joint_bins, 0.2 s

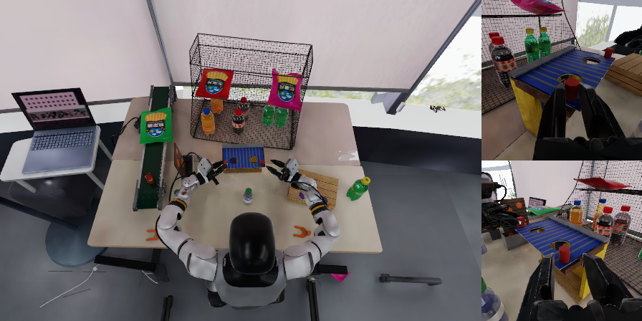R joints -46 -53 40 23 62 -7 40, 407 -100 169, 59 81 -9, 81 -59 0, 29. L joints -55 54 -59 29 -74 -15 -37, 415 90 156, 60 -79 -5, -80 -61 1, 14. Camera -146 44 1126, 51 -2 -86, -1 -100 2

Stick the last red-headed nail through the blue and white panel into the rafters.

128 128 128 128 128 128 128 94 128 127 128 129 128 127 127 0
